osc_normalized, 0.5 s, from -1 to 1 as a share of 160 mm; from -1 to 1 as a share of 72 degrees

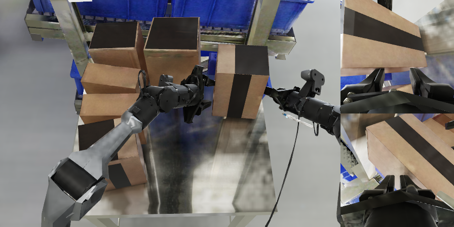R 468 -265 126, 69 57 -45, -14 71 69, 9. L 458 -87 138, 47 -62 -63, -69 19 -70, 46. Camera -33 -7 881, 50 4 -87, 1 -100 -3

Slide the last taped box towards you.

[-0.138, -0.034, -0.094, 0.009, 0.014, 0.088, 0.74, -0.187, -0.028, -0.036, -0.006, -0.020, 0.090, -0.18]
